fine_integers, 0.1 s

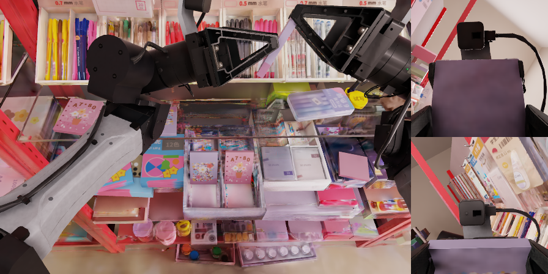R 311 -115 525, 42 87 24, 81 -25 -54, 73. L 304 -76 496, -6 -94 34, -82 24 53, 73. Camera 5 8 712, 57 -2 -82, -2 -100 1
31107,-11516,52522,-13844,-3774,-12044,7347,30351,-7642,49589,10928,-6261,7943,7327

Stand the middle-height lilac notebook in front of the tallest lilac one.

31106,-11515,52521,-13845,-3764,-12022,6692,30367,-7642,49566,10928,-6261,7943,7028
